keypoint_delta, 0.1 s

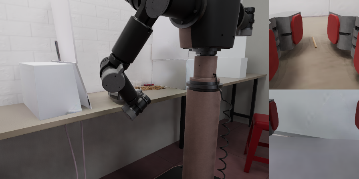R 387 -53 1454, -20 95 23, 61 31 -73, 106. L -136 230 1171, -44 8 89, 90 2 44, 39. Camera 258, 0 19 98, 100 0 0

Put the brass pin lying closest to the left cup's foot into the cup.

R501502500 L503502502493499497502500499
